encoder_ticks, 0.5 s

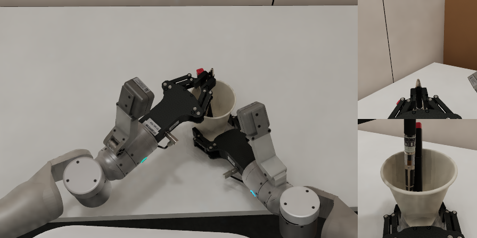R joints 57 38 -97 -84 65 -16 -21, 537 -38 28, 78 54 -30, 57 -82 0, 65. L joints -51 35 81 -86 -53 -25 10, 539 -21 175, 73 -67 11, -68 -74 0, 10. Camera 55 -6 855, 51 4 -86, 7 -100 0
2695,2483,949,1095,2787,1861,1815,65,1472,2443,2965,1074,1451,1761,2164,10

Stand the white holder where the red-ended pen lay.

2695,2483,949,1095,2787,1861,1815,58,1503,2422,2954,1119,1467,1738,2141,0
